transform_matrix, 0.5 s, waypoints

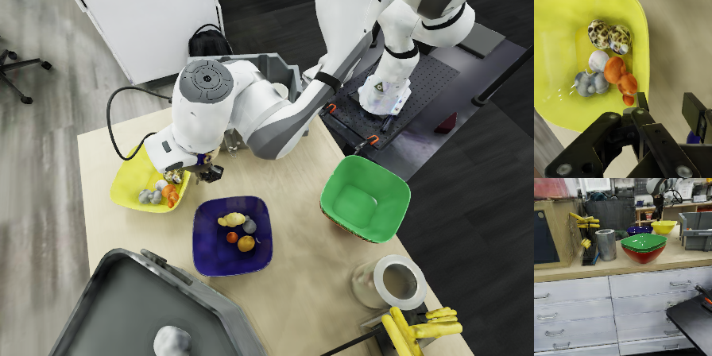R 768 -113 143, 21 -28 -94, -52 78 -35, 38. Camera 818 226 703, -30 -32 -90, -73 69 0
matrix: -0.829 -0.517 0.214 0.768 -0.559 0.781 -0.279 -0.113 -0.023 -0.351 -0.936 0.143; gripper: 0.038

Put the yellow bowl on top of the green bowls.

matrix: -0.821 -0.533 0.206 0.781 -0.571 0.767 -0.292 -0.143 -0.003 -0.357 -0.934 0.075
